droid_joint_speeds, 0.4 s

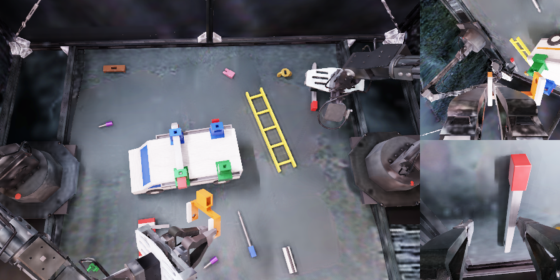R joints -53 -4 51 163 -35 61, 253 -329 23, 24 -4 -97, 16 99 1, 50. L joints -42 4 15 66 61 40, -163 24 255, 37 -80 -48, 52 60 -60, 6. Camera -188 29 822, 34 -2 -94, -3 -100 1

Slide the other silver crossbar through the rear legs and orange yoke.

[-0.07, -0.08, 0.05, 0.03, -0.01, -0.10, 0.27, 0.00, 0.00, 0.00, 0.00, 0.00, 0.00, 1.00]
